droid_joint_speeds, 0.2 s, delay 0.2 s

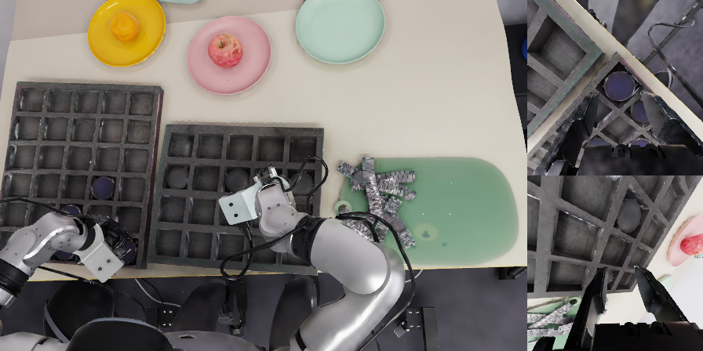R joints -108 -61 103 -24 32 41 29, 310 -87 84, 38 19 -91, 84 35 42, 37. L joints -62 94 -69 -13 -2 -27 -70, 189 223 53, -14 -11 -98, -68 73 1, 58. Camera 147 -203 867, 22 16 -96, 2 -99 -16

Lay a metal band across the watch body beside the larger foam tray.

[-0.07, -0.49, 0.34, 0.18, -0.75, -0.98, 0.22, 0.55, 0.00, 0.00, 0.00, 0.00, 0.00, 0.00, 0.00, 0.29]
